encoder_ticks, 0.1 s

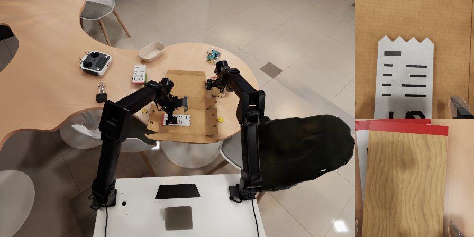R joints 5 141 121 -42 7 13, 586 -273 19, 42 -8 -90, -16 -99 1, 82. L joints -33 126 104 -51 24 59, 383 -12 51, -4 -46 -89, -100 7 1, 87. Camera -145 12 875, 53 -3 -85, -5 -100 1
2101,3656,3420,1569,2132,2197,82,1670,3486,3227,1467,2316,2724,87

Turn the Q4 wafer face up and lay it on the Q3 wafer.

2101,3654,3414,1573,2132,2197,87,1670,3486,3227,1467,2316,2724,88
